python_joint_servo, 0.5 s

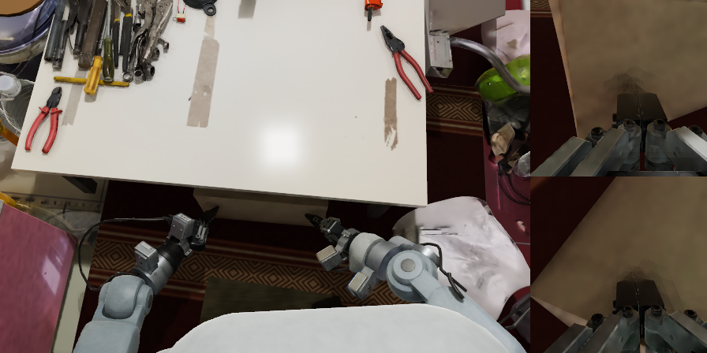R joints -80 52 -1 96 -75 12 -6, 347 -89 -169, 57 58 -58, 38 43 81, 0. L joints 86 -67 -21 -84 -20 -6 29, 376 128 -171, 70 -59 -40, -54 -81 23, 0. Camera 104 25 901, 31 -2 -95, -5 -100 0
right.servo_j([-1.391, 0.900, -0.011, 1.678, -1.315, 0.217, -0.100])
right.gripper.move(0.000)
left.servo_j([1.497, -1.175, -0.367, -1.461, -0.341, -0.106, 0.511])
left.gripper.move(0.000)

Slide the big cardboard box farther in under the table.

right.servo_j([-1.335, 0.926, -0.015, 1.621, -1.354, 0.209, -0.065])
left.servo_j([1.416, -1.204, -0.352, -1.372, -0.322, -0.171, 0.515])
